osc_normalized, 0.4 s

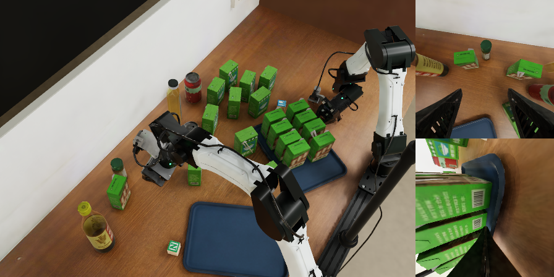R 251 -304 20, 34 81 -48, -17 -44 -88, 0. L 528 210 171, 56 14 -82, 21 -98 -2, 81. Camera 78 580 1101, 33 -47 -82, -82 -58 0

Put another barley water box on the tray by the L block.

[0.000, 0.000, -0.004, 0.000, 0.000, 0.000, 1.00, 0.357, 0.390, -0.089, 0.002, -0.033, 0.150, -0.63]
